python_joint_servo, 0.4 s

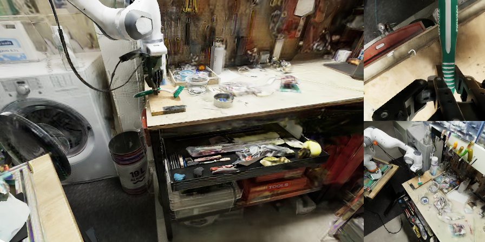R joints 2 18 8 -108 -3 127 73, 614 109 45, 0 0 -100, 88 48 0, 18. Camera 219 -509 356, 55 63 -55, 74 -67 -2
arm.servo_j([0.043, 0.320, 0.144, -1.891, -0.058, 2.217, 1.273])
arm.gripper.move(0.018)

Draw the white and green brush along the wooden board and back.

arm.servo_j([0.034, 0.317, 0.150, -1.892, -0.058, 2.215, 1.271])
arm.gripper.move(0.000)
